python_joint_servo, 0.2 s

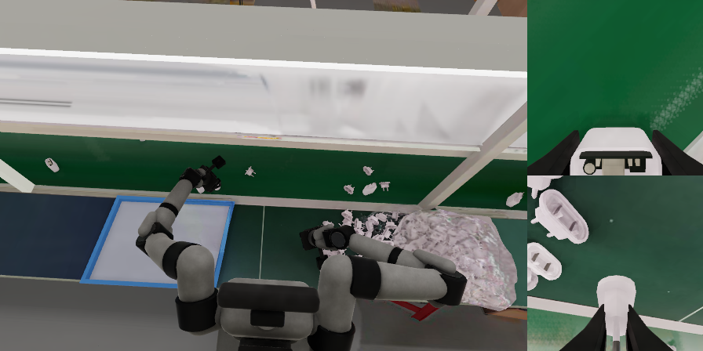R joints -38 76 -73 -134 -97 -29 -38, 309 -147 86, 36 13 -92, -34 94 0, 12. L joints -32 38 -36 -74 16 37 -38, 549 253 33, 32 -31 -89, -70 -72 0, 49. Camera -83 1 1221, 49 3 -87, 6 -100 0
right.servo_j([-0.667, 1.324, -1.274, -2.333, -1.701, -0.510, -0.665])
right.gripper.move(0.012)
left.servo_j([-0.564, 0.658, -0.620, -1.290, 0.275, 0.654, -0.669])
left.gripper.move(0.049)

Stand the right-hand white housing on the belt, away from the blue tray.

right.gripper.move(0.004)
left.gripper.move(0.041)
